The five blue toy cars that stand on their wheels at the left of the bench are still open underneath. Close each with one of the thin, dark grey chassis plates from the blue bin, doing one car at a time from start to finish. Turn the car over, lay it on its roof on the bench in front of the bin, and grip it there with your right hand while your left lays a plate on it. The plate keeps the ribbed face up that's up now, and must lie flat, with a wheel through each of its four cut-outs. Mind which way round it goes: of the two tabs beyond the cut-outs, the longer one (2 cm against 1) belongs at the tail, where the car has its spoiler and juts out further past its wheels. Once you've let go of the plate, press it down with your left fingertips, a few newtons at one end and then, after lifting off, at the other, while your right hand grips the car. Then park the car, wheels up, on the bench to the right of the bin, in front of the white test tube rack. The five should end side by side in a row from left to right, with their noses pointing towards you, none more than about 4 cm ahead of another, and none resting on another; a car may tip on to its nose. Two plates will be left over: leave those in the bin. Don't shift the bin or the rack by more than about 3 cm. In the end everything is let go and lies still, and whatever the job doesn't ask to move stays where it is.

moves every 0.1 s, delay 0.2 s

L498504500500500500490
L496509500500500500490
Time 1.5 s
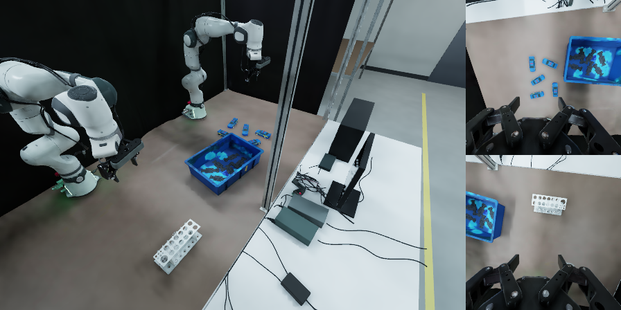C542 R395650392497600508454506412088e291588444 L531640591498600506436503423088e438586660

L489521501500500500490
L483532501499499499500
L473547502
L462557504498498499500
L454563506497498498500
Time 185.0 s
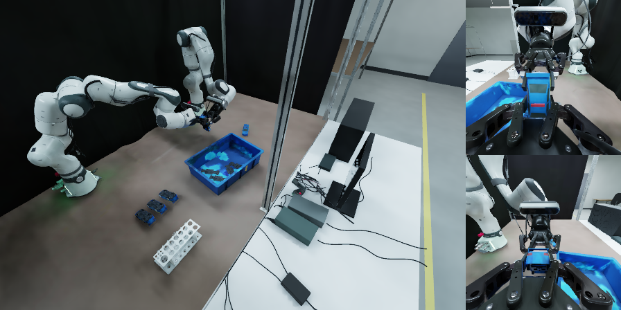C542 R453682547551543575583500444050e322605467 L452691545447533422417500556050e428584658

R498500500
L500501501501500500520
L500501500501500500520
L500500500501500500520
L500500500501500500516
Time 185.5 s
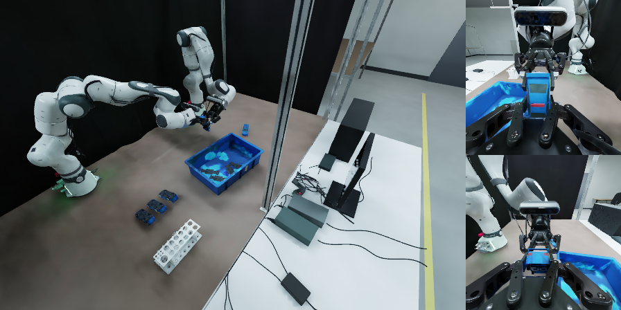C542 R453682548551543575583500443050e322605467 L452691545447533422417500556052e428584658

hold
hold
hold
hold
hold
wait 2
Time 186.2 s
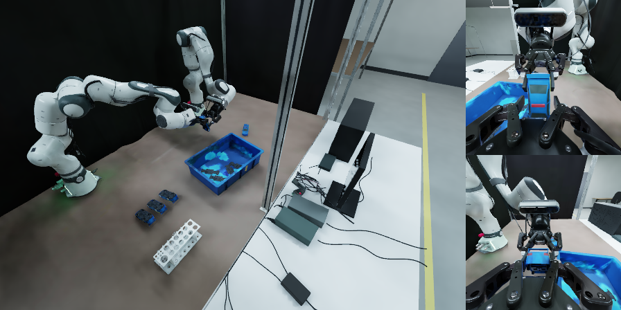C542 R452682547551543575582501443050e322605467 L452691545447534422417500556070e428584658

hold
L503500504
L505498508
L513493517
L519488526
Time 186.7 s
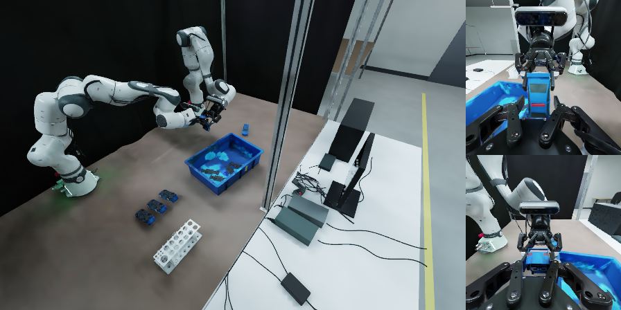C542 R452682547551543575582501443050e322604467 L452691545448534422417499556070e428584659

L526480524
L530475519
R500500500504503505490 L534477500502500500500
R500500500507506510490 L537480483504500500500
R498500499513512520490 L542495462512499501492
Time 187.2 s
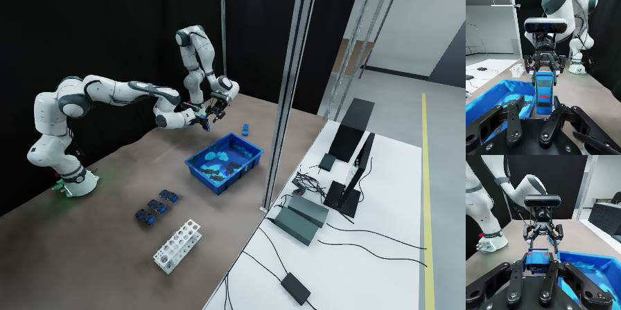C542 R452682548551543575582502443050e322604467 L460687551448535422416499555070e426584660

R496500499518517528490 L549511449519496502492
R492500497522524537490 L550533435529491502492
R489500496524528543490 L547548426535488503500
R491500497517521532490 L533542438525491504500
R488500498516523531490 L530547437524489503500
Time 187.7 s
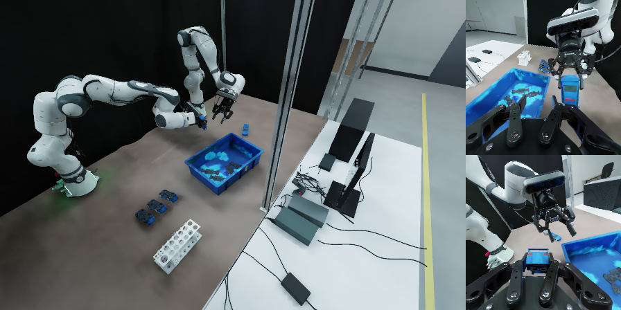C542 R451682547551544574564538434050e321604467 L475686542456556430412488546062e431585658

R492500499510516521490 L524541456516492503500
R489502498512520526490 L527547455521489502500
R492501499509515519490 L522541462516491502500
R490501498512521524490 L526548456521487500500
R493501498508516518490 L522544461517490499500
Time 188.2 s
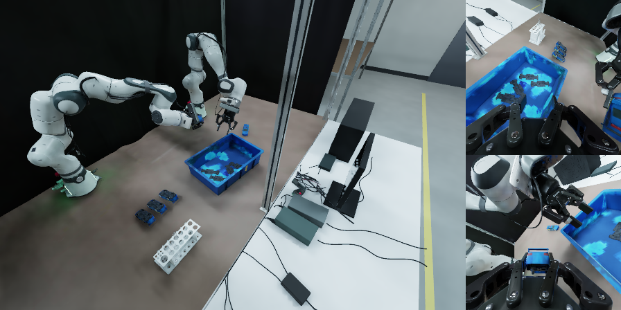C542 R447682546551548571528569433050e318601468 L483697525465576446407476526062e446591648

R490501498512521524490 L525553455521487498500
R492500499508515517490 L521548462517489499500
R489501497513522524490 L523558457522485496500
R492500498509517518490 L519554465518488497500
R490501496513523524490 L522566458525483494500
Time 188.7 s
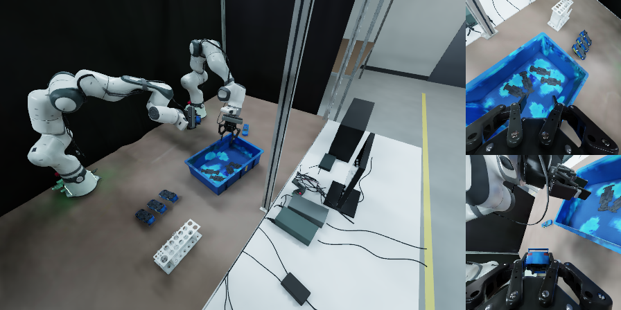C542 R444682545552553567493581442050e315599468 L490706513476589461403475502062e453599635

R492500497510518519490 L517557468520488496500
R489506496515526526490 L518569466523486493500
R487512494518532531490 L517581465525484491500
R489512495514527526490 L515571474520488492500
R487523495516531528490 L511577477516491492500
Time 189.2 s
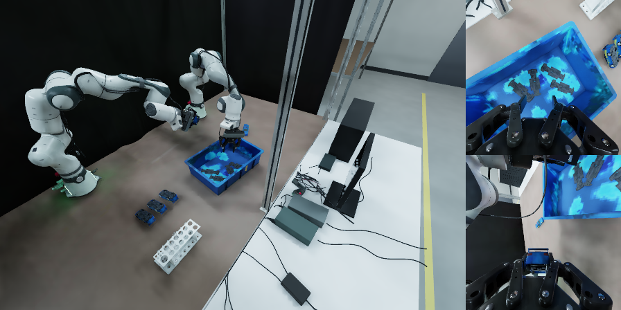C542 R440684544552557563454581464050e312597469 L494718502489597480404484476062e453613618

R486532494520537532490 L508581484514493492500
R484548493524544536490 L509577493512495494500
R483560493525548538490 L509572498509498496500
R485569495526548537490 L508559500507501497500
R489574497526548535490 L508547504506502497500
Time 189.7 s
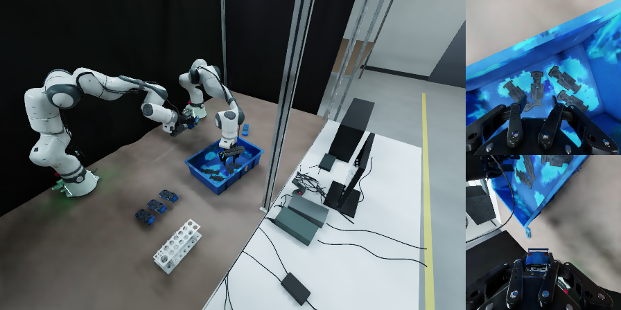C542 R433694542552565555418556512050e311597471 L495737494497600494408495460062e452632604

R495577498523542529490 L507535505505502497500
R501576500520537524490 L505529506505502497500
R508575503514527516490 L504526506505503497500
R513576504508518510490 L504527507505503498500
R514572505503510505490 L503528507505503498500
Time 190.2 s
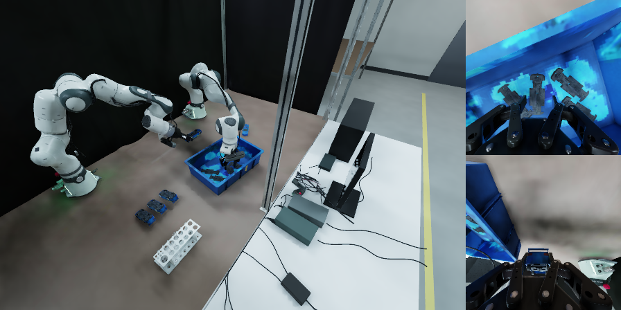C542 R424720539551571549426508566050e318604475 L496744493498600495409496459062e452639601

R513568507501505501490 L503529508506503498500
R511555507 L502527507505503498500
R510544507 L500522504503502499500
R510528506 L500515502
R509516506 L501506501
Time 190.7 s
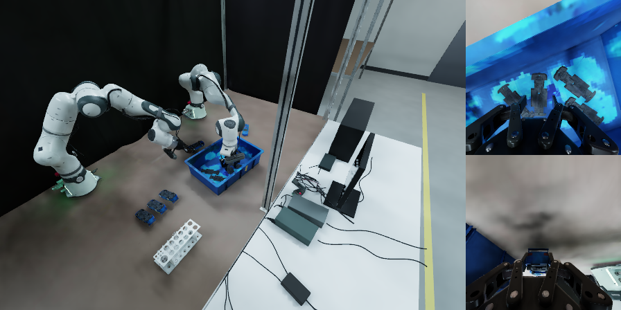C542 R425742539551572548434497575050e327615482 L497747494500600499409499460062e452641601

R509508505 L502499500
R507505505 L501496501
R506506504 L500496501
R505507504 L499497503
R505507503 L499498503
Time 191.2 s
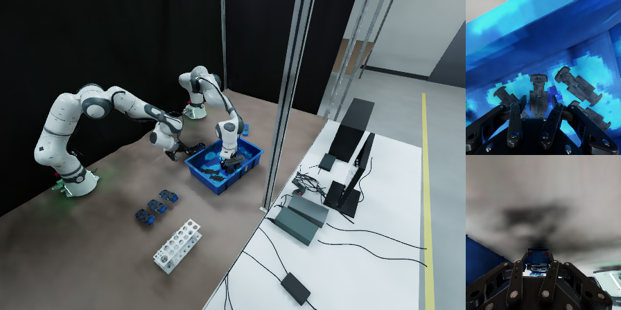C542 R426748540551572548434497575050e329618485 L497752494500600500408500460062e452644599

R504507503 L499498503
R503507503 L499498503
R502505501 L499498503
R501503499 L499498503
R501500498 L499498503
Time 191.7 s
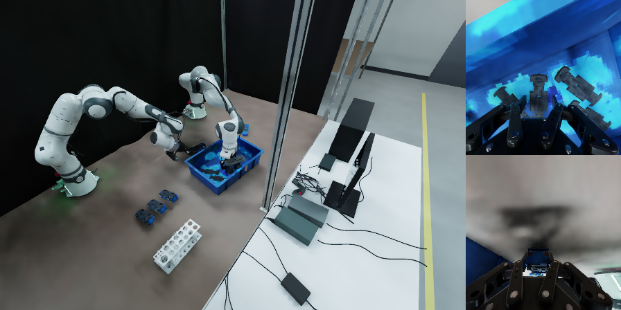C542 R427749541552571547434499575050e330620486 L497751494500600500408500461062e452644599

R500498498 L498498503
R499497498 L498499502
R499498499 L498500502
R498498499 L498500501
R498498500 L498501500
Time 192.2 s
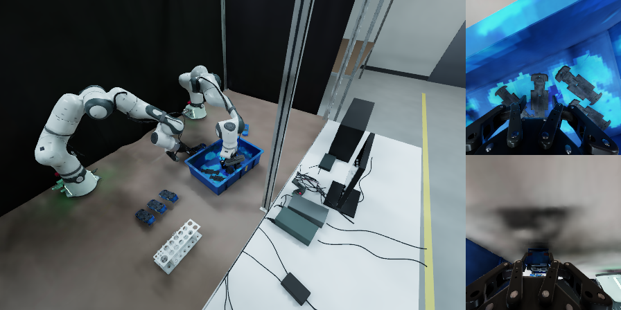C542 R428750541553572546434500575050e330621487 L497751495500600500408500461062e452644600

R498498500
R498498500
R498498500 L499500498
R498498500 L499500498
R498498500 L500500498
R498498500
R498498500
R498499500
R498499500
R498500500
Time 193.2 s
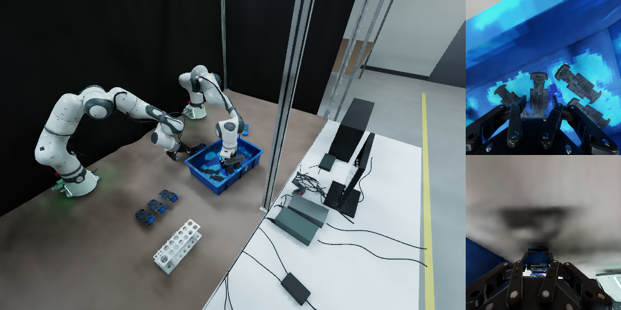C542 R428750541553572546434500575050e330621487 L497751495500600500408500461062e452643600

hold
hold
hold
hold
hold
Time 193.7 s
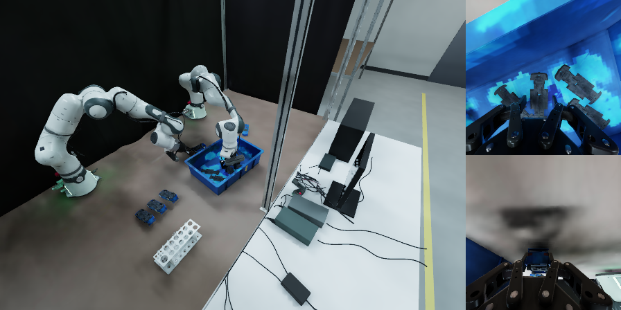C542 R428749540552572546434500575050e330620487 L497751495500600500408500461062e452643600

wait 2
R500502499
R500504499
R501506499
R501507500
R502508500
R502510500
R503512500
R503515501
R504515501
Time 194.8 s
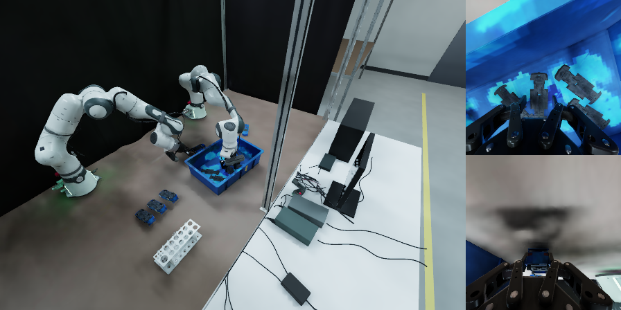C542 R427750540552572546434500575050e330621487 L497751495500600500408500461062e452643600

R505517500
R506518500
R500500500
hold
hold
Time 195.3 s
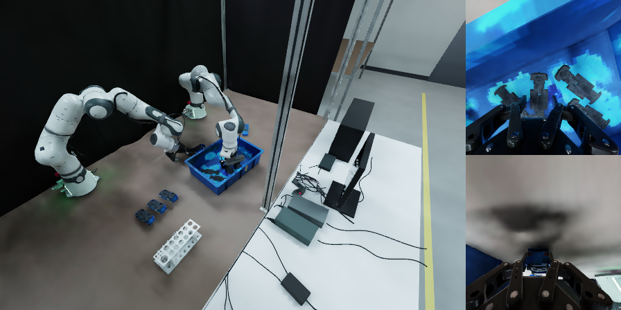C542 R426751541552571547434499575050e330621487 L497751495500600500408500461062e452643600

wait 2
L500501499
L501503499
R501500498 L501504499
R501500499 L501507499
R501500499 L501510499
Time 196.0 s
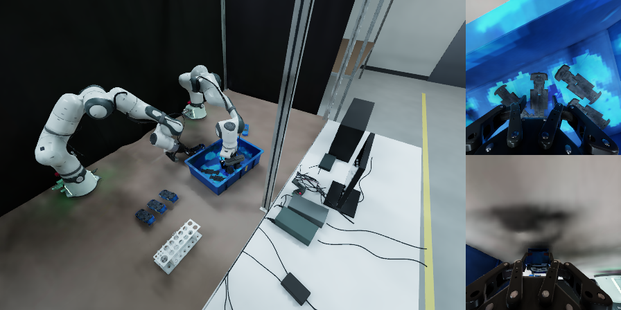C542 R426751541552571547434500575050e330621487 L497751495500600500408500461062e452643600

L501512499
L502513498
L502511498
L502509497
L502506497
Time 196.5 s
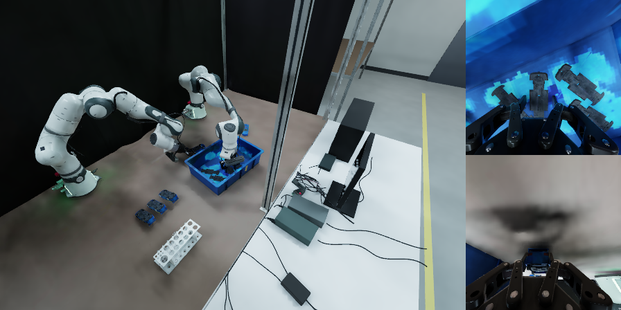C542 R426751541552572546434500575050e330621488 L497753495500600500408500461062e452644600

L502504497
L502503496
L502503496
L502503497500501500460
L502503497500501500460
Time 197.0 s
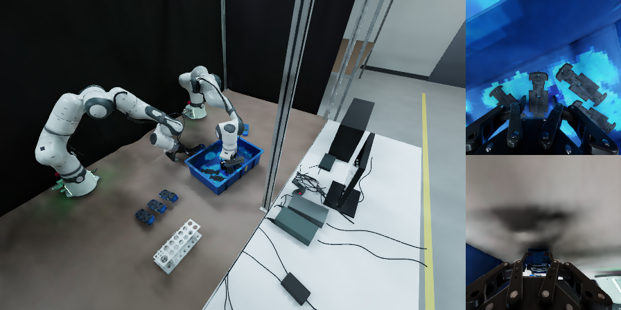C542 R426751541552572546434500575050e330621488 L497754495500600500408500461062e452645599

L502502498500500500460
L499505501501500500460
L498506501501500500460
L498506502501500500460
L498506502501500500460
